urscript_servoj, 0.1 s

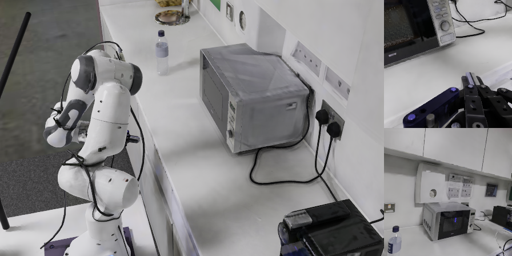R joints 52 32 51 -131 -71 64 -2, 372 -170 62, -33 -94 -11, -91 35 -23, 0. Camera -1075 4 1201, 77 -21 -60, -26 -96 0
servoj([0.9062, 0.5503, 0.8840, -2.2849, -1.2428, 1.1171, -0.0290])
rq_move(255)

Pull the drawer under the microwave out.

servoj([0.9694, 0.6049, 0.8657, -2.2830, -1.3611, 1.0860, -0.1661])
